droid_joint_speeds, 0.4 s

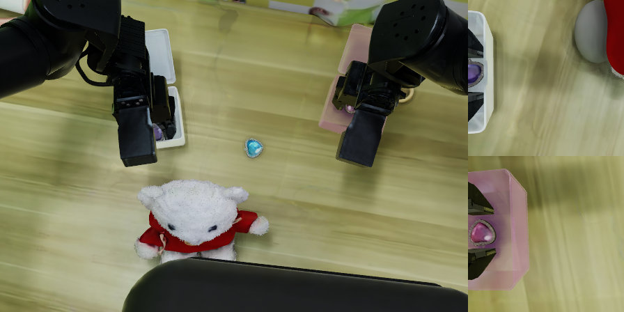R joints -82 -18 142 -75 11 -12 32, 406 -144 21, 0 0 -100, 20 98 0, 39. L joints -52 38 -94 -70 -27 -39 -60, 316 183 23, -32 -8 -94, -24 97 0, 38. Camera 157 29 920, 15 2 -99, 12 -99 0

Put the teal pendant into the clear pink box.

[-0.29, -0.16, -0.03, -0.44, -0.05, 0.10, 0.15, 0.65, -0.03, 0.07, 0.02, -0.13, 0.06, 0.04, -0.08, 0.64]
